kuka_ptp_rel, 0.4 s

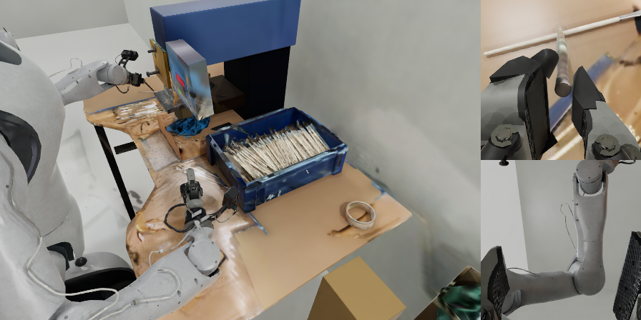R joints -70 -45 48 -82 60 -27 59, 373 -93 146, 25 94 24, -2 25 -97, 63. L joints 89 -58 -115 -90 59 24 -38, 415 676 102, 59 61 -53, 72 -70 0, 7. Camera 212 -709 751, 35 67 -66, 88 -47 0

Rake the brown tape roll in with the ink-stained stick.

R: GRIP(64.1)
L: PTP_REL {A1 2.98, A2 -1.26, A3 -0.93, A4 -3.85, A5 -0.03, A6 0.96, A7 -1.20}
L: GRIP(0.0)
